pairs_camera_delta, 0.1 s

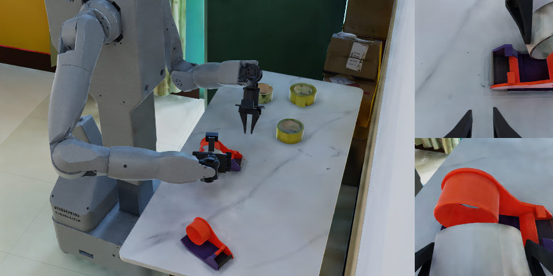R 19 72 2101, 6 -15 99, 100 4 -6, 88. L 149 -27 2147, -8 100 -4, -98 -8 18, 20. Base. Head 0 54. Camera 1408, 0 -79 -62

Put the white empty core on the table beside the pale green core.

R: position x=+2 y=+5 z=-2 rotation rx=-0.2 ry=+0.4 rz=+0.0 grip=+2 | L: position x=+0 y=+0 z=+0 rotation rx=+0.0 ry=+0.0 rz=+0.0 grip=+2 | base forward=+0 left=+0 turn_left=+0.0
